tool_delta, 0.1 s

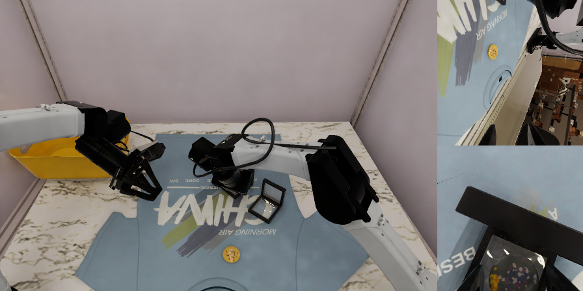R 59 615 555, 25 82 51, 91 -2 -41, 54. L -145 470 397, 79 50 -35, 47 -87 -18, 30. Camera 642, 0 64 77, 100 -1 0

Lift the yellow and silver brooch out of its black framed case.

R494499503500499499502 L500500500500500500501
